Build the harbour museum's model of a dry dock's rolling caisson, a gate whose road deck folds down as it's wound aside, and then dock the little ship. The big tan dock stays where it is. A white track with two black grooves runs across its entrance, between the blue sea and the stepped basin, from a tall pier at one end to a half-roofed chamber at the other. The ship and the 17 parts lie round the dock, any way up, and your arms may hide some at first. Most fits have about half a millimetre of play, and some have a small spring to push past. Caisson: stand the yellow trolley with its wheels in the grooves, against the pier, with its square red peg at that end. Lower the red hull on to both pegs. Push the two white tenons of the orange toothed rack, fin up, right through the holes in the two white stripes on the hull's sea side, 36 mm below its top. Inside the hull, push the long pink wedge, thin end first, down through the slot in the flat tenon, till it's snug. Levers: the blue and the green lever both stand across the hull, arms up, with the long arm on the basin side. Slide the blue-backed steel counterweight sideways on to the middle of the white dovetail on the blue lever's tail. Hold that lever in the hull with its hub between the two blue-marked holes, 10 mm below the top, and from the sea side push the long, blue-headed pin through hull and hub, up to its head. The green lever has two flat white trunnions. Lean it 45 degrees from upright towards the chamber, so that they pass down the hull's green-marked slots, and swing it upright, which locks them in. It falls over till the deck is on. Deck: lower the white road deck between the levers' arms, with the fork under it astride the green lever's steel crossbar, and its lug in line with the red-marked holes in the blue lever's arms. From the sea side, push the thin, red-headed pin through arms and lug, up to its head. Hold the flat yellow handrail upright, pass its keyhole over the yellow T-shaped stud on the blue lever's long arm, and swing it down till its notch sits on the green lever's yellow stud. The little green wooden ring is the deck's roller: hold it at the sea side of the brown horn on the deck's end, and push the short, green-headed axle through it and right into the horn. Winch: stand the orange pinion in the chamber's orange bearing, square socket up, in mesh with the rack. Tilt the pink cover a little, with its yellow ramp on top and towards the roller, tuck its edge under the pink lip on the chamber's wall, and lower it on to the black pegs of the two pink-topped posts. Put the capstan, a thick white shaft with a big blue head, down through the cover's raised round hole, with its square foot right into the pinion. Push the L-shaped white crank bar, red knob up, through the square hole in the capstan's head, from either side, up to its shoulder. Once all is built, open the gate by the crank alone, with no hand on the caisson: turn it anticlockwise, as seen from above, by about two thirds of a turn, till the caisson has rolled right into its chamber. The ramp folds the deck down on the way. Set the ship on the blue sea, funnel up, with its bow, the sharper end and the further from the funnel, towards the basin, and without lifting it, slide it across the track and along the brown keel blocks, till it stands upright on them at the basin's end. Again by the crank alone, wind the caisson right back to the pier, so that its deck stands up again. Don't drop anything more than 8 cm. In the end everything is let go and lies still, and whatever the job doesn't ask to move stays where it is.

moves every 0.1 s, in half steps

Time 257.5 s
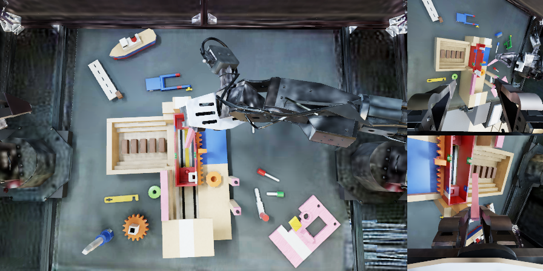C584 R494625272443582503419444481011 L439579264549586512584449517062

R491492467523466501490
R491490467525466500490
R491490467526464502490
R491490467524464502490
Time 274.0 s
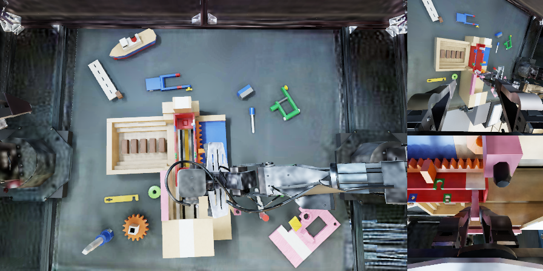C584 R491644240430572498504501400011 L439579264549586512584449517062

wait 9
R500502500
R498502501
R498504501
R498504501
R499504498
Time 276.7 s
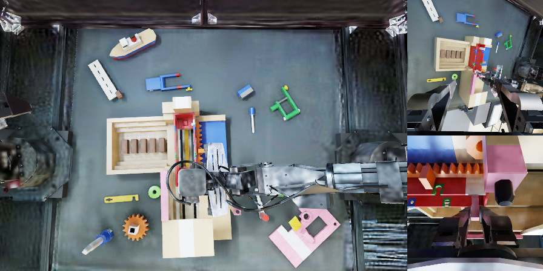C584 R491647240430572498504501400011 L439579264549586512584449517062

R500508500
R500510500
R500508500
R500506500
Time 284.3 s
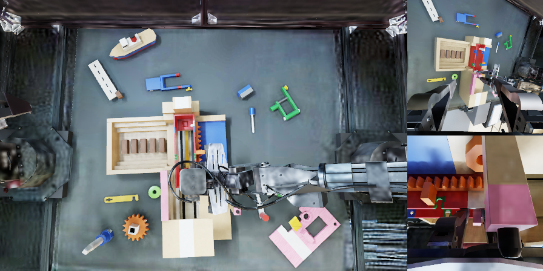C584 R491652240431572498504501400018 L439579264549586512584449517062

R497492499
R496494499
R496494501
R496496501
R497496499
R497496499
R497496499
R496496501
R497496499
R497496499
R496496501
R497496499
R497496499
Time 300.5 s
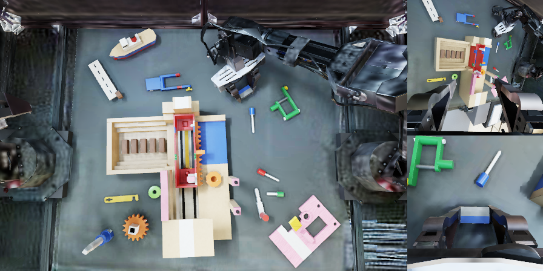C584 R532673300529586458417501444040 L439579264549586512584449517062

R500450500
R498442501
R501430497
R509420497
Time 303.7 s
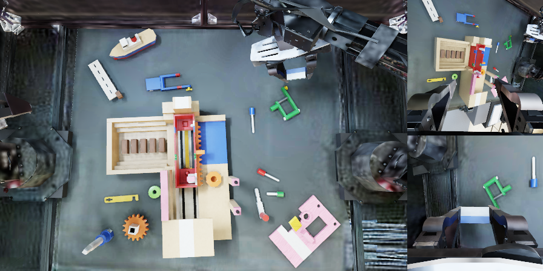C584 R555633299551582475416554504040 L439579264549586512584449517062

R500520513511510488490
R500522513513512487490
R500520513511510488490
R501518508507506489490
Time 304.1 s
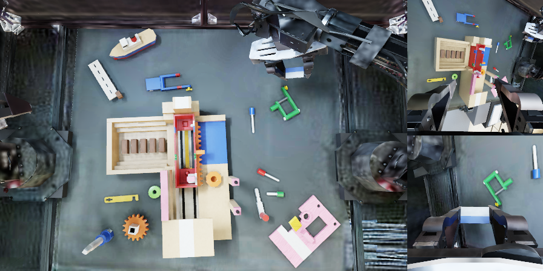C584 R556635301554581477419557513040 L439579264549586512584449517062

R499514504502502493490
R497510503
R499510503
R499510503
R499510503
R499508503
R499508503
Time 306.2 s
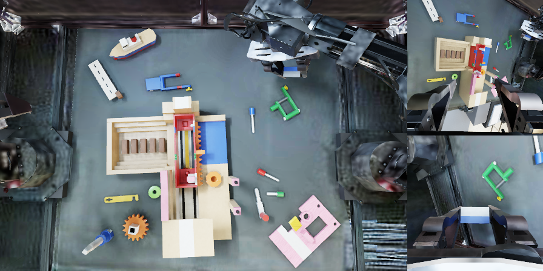C584 R556639303559578480427563526040 L439579264549586512584449517062

R503524520524516484490
R503524522527516485490
R503522522527516485490
R503522522527516485490
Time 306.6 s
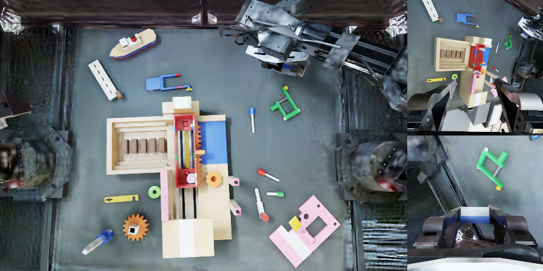C584 R557643307565574486437564544040 L439579264549586512584449517062

R503522522527514487490
R503522522527514487490
R505522521529514486490
R506522523529514486490
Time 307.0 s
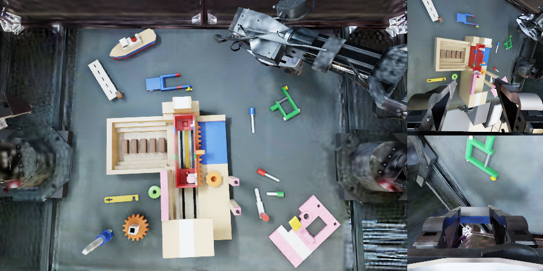C584 R557647310570571491446560559040 L439579264549586512584449517062

R505522521530514488490
R504522524530512488490
R503520522530512488490
R503518522530512488490
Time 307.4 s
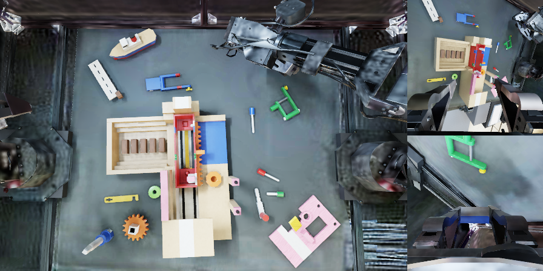C584 R558651314575566498457550575040 L439579264549586512584449517062

R503520522532512489490
R504520524532510489490
R504518524533510491490
R503518522531508492490
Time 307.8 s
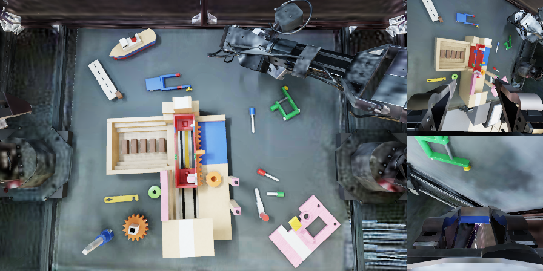C584 R559654317579561505466536587040 L439579264549586512584449517062

R503518522531508492490
R503518522533508491490
R501518523534508493490
R501518523534506493490
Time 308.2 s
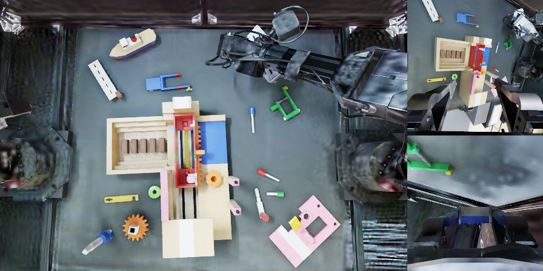C584 R559658321582556513472519594040 L439579264549586512584449517062

R501518521532506494490
R502518518530504494490
R501522516524502496490
R501526515518502496490
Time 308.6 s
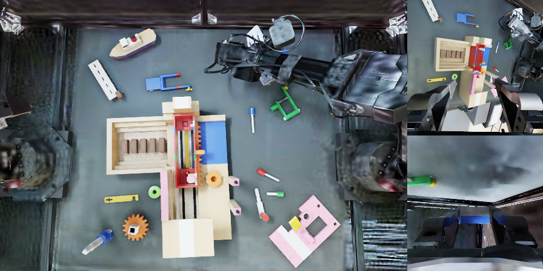C584 R559662324584551519476503597040 L439579264549586512584449517062

R501522510511500496490
R502518506
R501516504
R501516502
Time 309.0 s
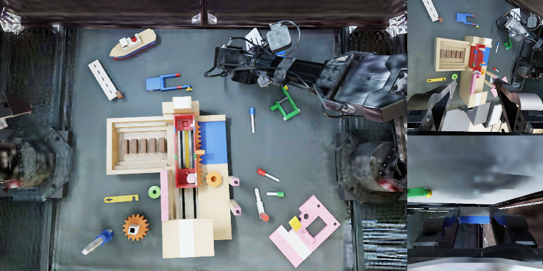C584 R559665324584550521476500597040 L439579264549586512584449517062

R503516501
R501512502
R503512501
R503514501
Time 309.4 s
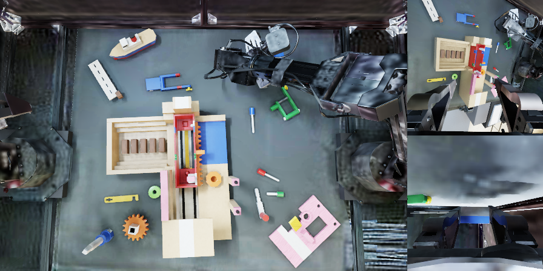C584 R559668325584550521476500597040 L439579264549586512584449517062

R501508502
R502504499
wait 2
R503502501
R503506501
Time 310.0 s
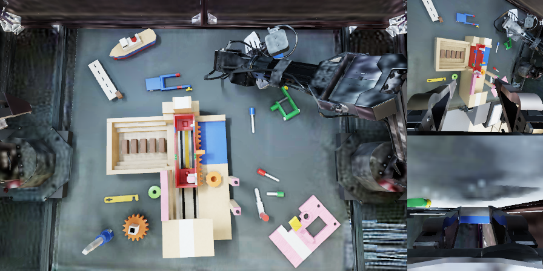C584 R559669325584550521476500597040 L439579264549586512584449517062

R501508502
R503510501
R501510502
R501508502
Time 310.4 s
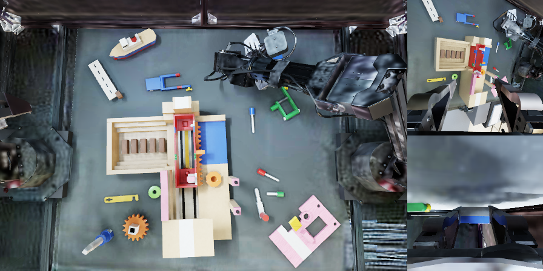C584 R559671325584550521476500597040 L439579264549586512584449517062

R501508502
R501508502
R501506502
R503504501
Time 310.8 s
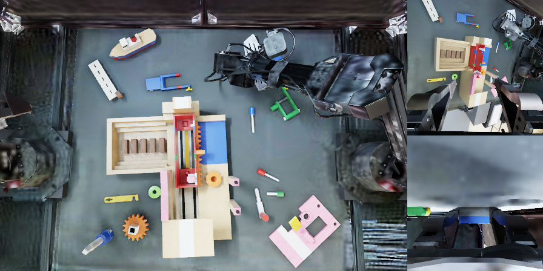C584 R559672325584550521476500597040 L439579264549586512584449517062

R501502502
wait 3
R500500500500500500522
R500500500500500500522
R502500499500500500519
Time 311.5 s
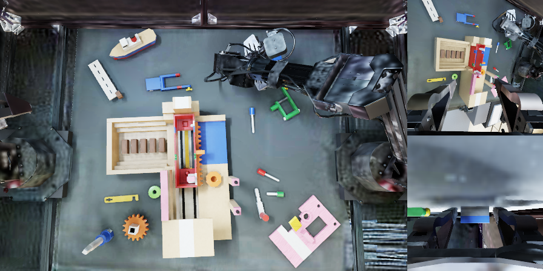C584 R559673325584550521476500597059 L439579264549586512584449517062

hold
hold
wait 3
R493488498 L515512508496492501500
R486476496 L532526514492484503500
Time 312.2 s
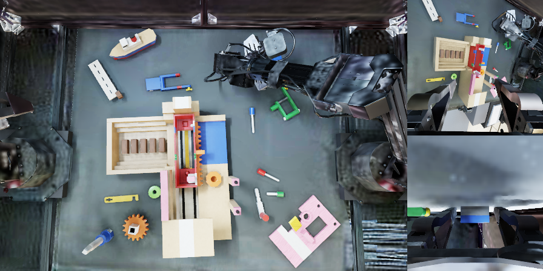C584 R559672325584550521476499597060 L439579264549586512584449518062

R481470494 L549544526487478504500
R479468494 L553554533485474505500
R482470496 L546550531484474503500
R482468498 L544552532484474503500
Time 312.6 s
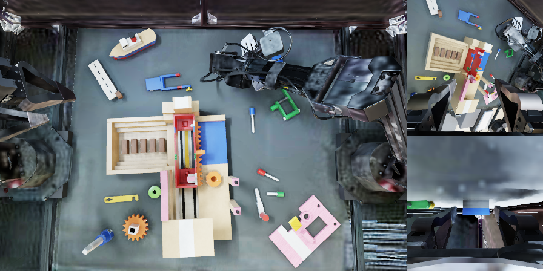C584 R556669324585548521476500597060 L449587269545588511581454536062

R482464498 L543556534484474503500
R482464498 L541556533486474503500
R482462498 L537558534486472503500
R484460497500500506500 L535562537484472503500
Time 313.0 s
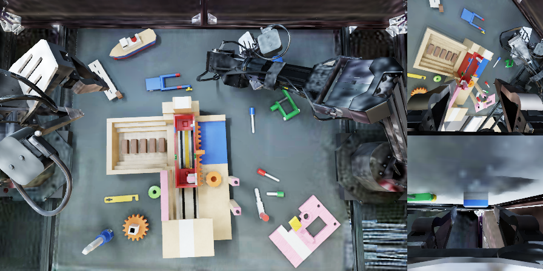C584 R554666323585549521476500597060 L457597275542590510575460552062

R485460499501498508500 L530556534486474503500
R487448498501498515500 L527558537486472503500
R486436496500498519500 L525562538486470503500
R488436496499496517500 L520556535486472503500
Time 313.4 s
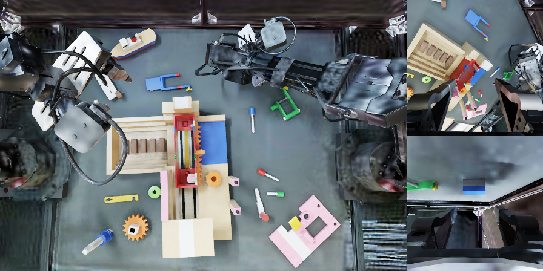C584 R552658323581555522475498597060 L463608281538592508566467567062

R495428491500496519500 L516554535487474500500
R501420489499494523500 L514556535487472500500
R498416488500494525500 L514556535487472500500
R502416487500494525500 L509558533487472500500
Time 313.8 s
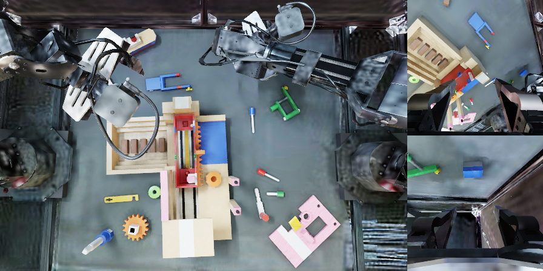C584 R551647322573564524474494596060 L466617286536593507557473578062

R507416483500492525500 L507558534487470500500
R509418484500492525500 L505558534488470502500
R513418483501492527500 L501556534490472501500
R516420480503492527500 L499558534490472501500
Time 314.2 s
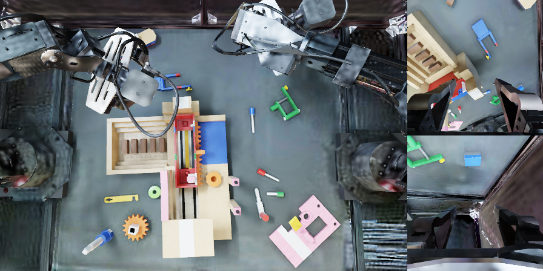C584 R551631319559576528471488595060 L468630293532594505541481589062

R518422479502492525500 L496556533489472499500
R520424477502490525500 L494556532489470499500
R523426475503490527500 L491556530490470501500
R523428475503490527500 L493554530490470501500
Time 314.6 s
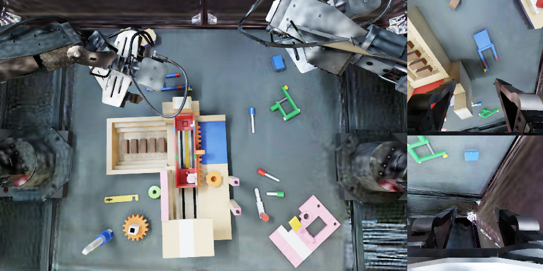C584 R554617315544583532468481593060 L467641298530595504525488596062

R527430472502488525500 L489554529492472501500
R530432471504488524500 L486552528492472501500
R533436472504490524500 L486548526492474501500
R535440471504488524500 L484544522494474500500
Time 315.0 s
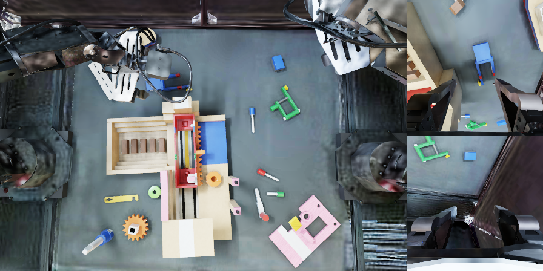C584 R559604310528588537466473590060 L466652303528596503510494599062

R536442469506488523500 L484542520494476500500
R535448471505488521500 L485536518494478500500
R536450469506488523500 L485532518496480499500
R539452466506486523500 L484532516496482501500
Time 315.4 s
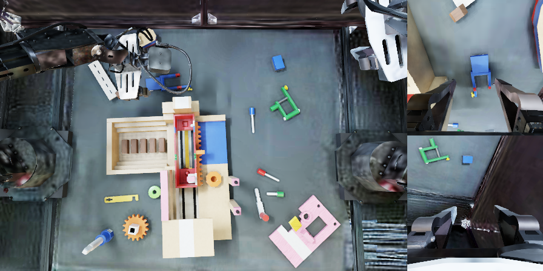C584 R565593304511590543465463586060 L464659306526596503498498600062

R536460469507488521500 L487526513496484501500
R538462468507488521500 L491526510498486501500
R535464467507486521500 L492524509497488499500
R526476477504490513500 L494516508499492498500
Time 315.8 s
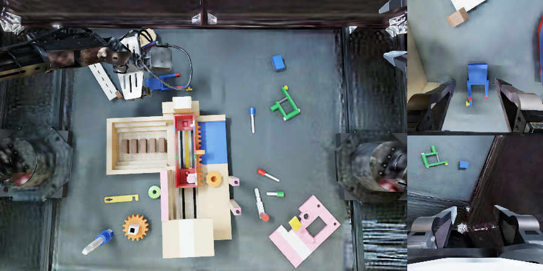C584 R571585298495588547466454582060 L463665307525597502491500600062

R523484480504490511500 L496510508
R519490481505490509500 L497506505
R520490483505492509500 L499504503
R513494487503492508500
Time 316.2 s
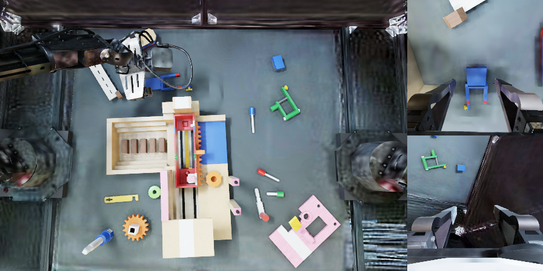C584 R577579293484584551467447578060 L463668307525597502489500599062

R508498491501492504500 L496494501
R506502494501494502500 L497492503
R503506495500494500500 L496492501
R498508501 L496492501
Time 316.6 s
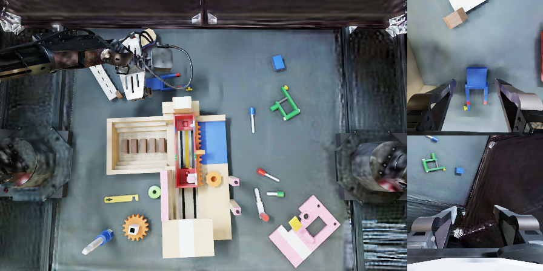C584 R580577291478583552468444576060 L463668307525597502489500599062

R498508501501496497500 L496492501
R498506501502496499500 L499490503
R499506498502496499500 L499490503
R496508501 L499490503
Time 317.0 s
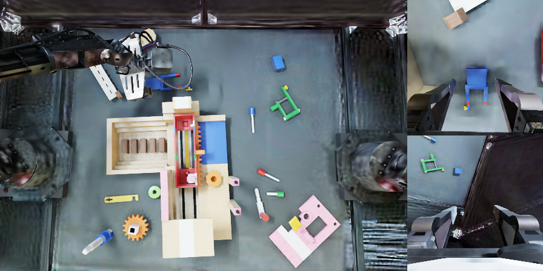C584 R582575289476581554469441575060 L463668307525597502489500599062

R491510503499496496500 L499490503
R487512506498496494500 L499490503
R487514506498496494500 L499492503
R487514506498496494500 L499492503
R487516506496496495500 L499492503
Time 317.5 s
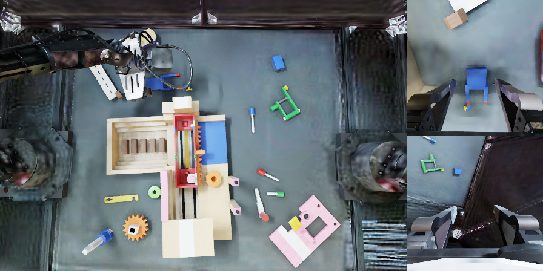C584 R582575289475580554469440574060 L463668307525597502489500599062

R485514507496496493500 L499492503
R488514508497496492500 L499492503
R488514508498498494500 L499492504
R489514510498498494500 L499494503
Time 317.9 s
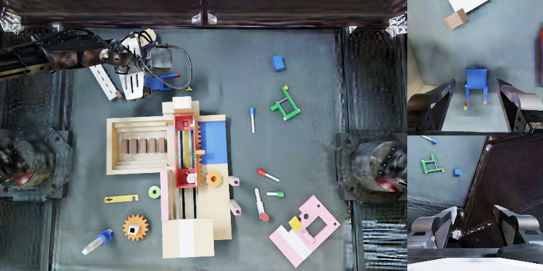C584 R582575289474580554469441574060 L463668307525597502489500599062

R486514509498498494500 L499496503
R488514508497498492500 L501496502
R488514508498498494500 L501494502
R488514508496498493500 L501494502
R488514508496498495500 L501494502
R488514508498498494500 L501496502
R488512508498498494500 L501496502
